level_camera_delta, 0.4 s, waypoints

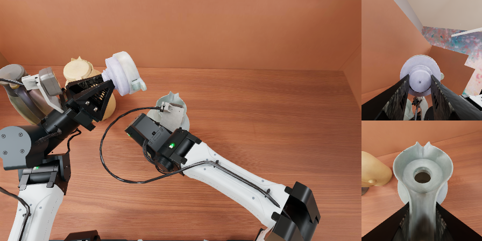R -29 624 322, -1 72 70, 98 16 -15, 29. L -144 377 304, 72 -31 61, 50 -38 -78, 36. Camera 840, 2 87 50, 100 -2 0

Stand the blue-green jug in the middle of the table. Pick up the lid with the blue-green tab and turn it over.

R520523505504507486476 L500502501499500500476
